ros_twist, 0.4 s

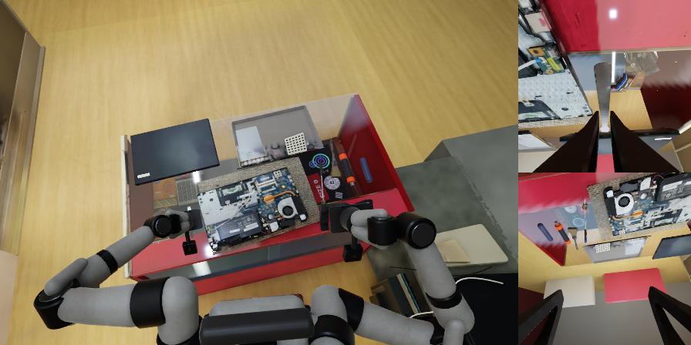R 282 -229 361, 58 8 -81, -6 100 5, 89. L 377 234 81, 37 7 -93, -14 99 2, 11. Camera -15 -18 1162, 47 -1 -88, -5 -100 -2

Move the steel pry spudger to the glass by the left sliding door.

right_twist: {linear: {x: 0.000, y: 0.000, z: 0.000}, angular: {x: 0.00, y: 0.00, z: 0.00}}
right_gripper: {position: 0.089}
left_twist: {linear: {x: -0.026, y: 0.123, z: 0.001}, angular: {x: -0.03, y: -0.01, z: 0.13}}
left_gripper: {position: 0.005}
